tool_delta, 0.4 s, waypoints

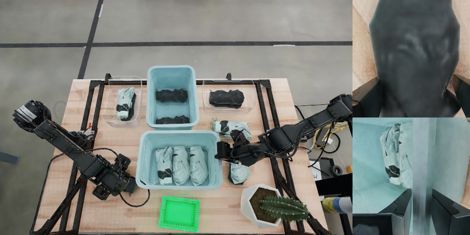R 155 760 173, -68 73 3, 73 68 -2, 16. L -269 906 109, 11 99 -6, -49 0 -87, 63. Camera 934, -1 91 41, 100 1 0

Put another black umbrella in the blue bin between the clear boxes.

R500500500500500500484 L500500487500500500459
